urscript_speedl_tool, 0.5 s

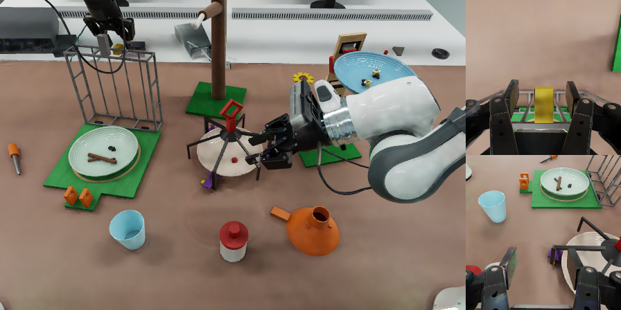R 59 509 447, -81 58 12, 14 -1 99, 52. L -332 491 847, 3 98 21, 99 0 -14, 52. Camera 728, 2 76 65, 100 -3 0

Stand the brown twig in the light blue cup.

speedl(in_tool([0.000, 0.000, 0.000, 0.00, 0.00, 0.00]), a=5) # right
rq_move(98) # right
speedl(in_tool([0.002, 0.000, -0.042, 0.00, 0.00, 0.00]), a=5) # left
rq_move(99) # left
